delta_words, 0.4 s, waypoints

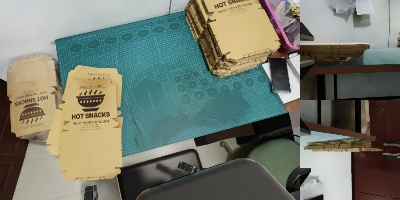R 119 756 -36, -90 0 43, 0 -100 0, 56. L -210 763 -119, -9 8 99, 1 100 -8, 35. Camera 814, 0 96 27, 100 0 0

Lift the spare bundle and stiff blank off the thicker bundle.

R right 0 tipaway 0 close 1 L left 6 up 1 away 79 tipaway 4 ccw 1 tipleft 1 open 1
